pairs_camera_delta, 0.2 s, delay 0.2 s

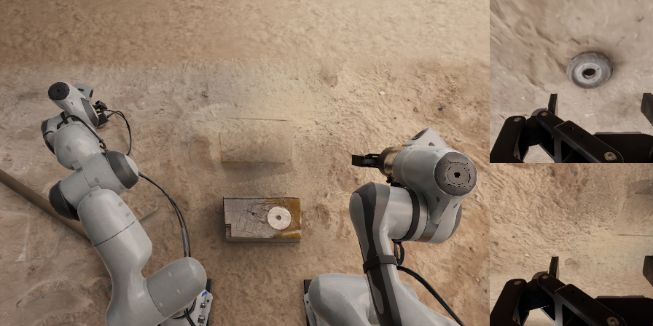R 351 -12 823, 4 -9 100, -100 -2 4, 87. L -662 -200 1324, -16 11 98, -85 49 -19, 88. Camera 1162, -3 -41 -91

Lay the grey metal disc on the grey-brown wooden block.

R: grip=+1 | L: position x=+2 y=+3 z=+8 rotation rx=+0.1 ry=-0.1 rz=-0.5 grip=-14
